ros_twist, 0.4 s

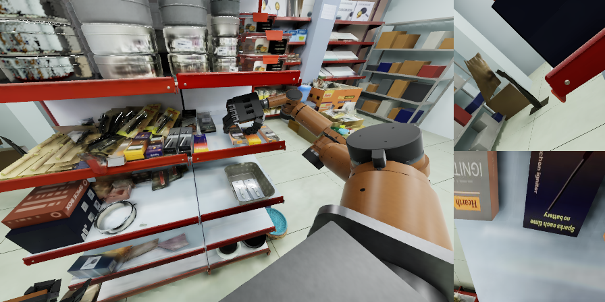R 706 -425 60, 42 -18 -89, -72 -67 -20, 68, tips -94 -67 154, -120 -145 153, -90 -157 152, -37 -90 42, -19 -109 35. L 576 519 -344, 86 33 -38, 31 -94 -10, 151, tips -95 46 167, -183 208 114, -159 232 111, -37 91 42, -19 109 34. Base. Head -28 34. Camera 82 -26 426, 73 -39 -56, -48 -88 0

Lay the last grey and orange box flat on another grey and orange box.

right_twist: {linear: {x: -0.048, y: -0.300, z: 0.000}, angular: {x: 0.01, y: -0.01, z: 0.02}}
right_gripper: {position: 0.067}
right_thumb: {thumb_x: 0.000, thumb_y: 0.000, thumb_z: 0.000}
right_index: {index_x: 0.000, index_y: 0.000, index_z: 0.000}
right_middle: {middle_x: 0.000, middle_y: 0.000, middle_z: 0.000}
right_ring: {ring_x: 0.000, ring_y: 0.000, ring_z: 0.000}
right_little: {little_x: 0.000, little_y: 0.000, little_z: 0.000}
left_twist: {linear: {x: 0.000, y: 0.000, z: 0.000}, angular: {x: 0.00, y: 0.00, z: 0.00}}
left_gripper: {position: 0.151}
left_thumb: {thumb_x: 0.000, thumb_y: 0.000, thumb_z: 0.000}
left_index: {index_x: 0.000, index_y: 0.000, index_z: 0.000}
left_middle: {middle_x: 0.000, middle_y: 0.000, middle_z: 0.000}
left_ring: {ring_x: 0.000, ring_y: 0.000, ring_z: 0.000}
left_little: {little_x: 0.000, little_y: 0.000, little_z: 0.000}
cmd_vel: {linear: {x: 0.000, y: 0.000}, angular: {z: -0.002}}
head: {pan: 0.00, tilt: 0.00}
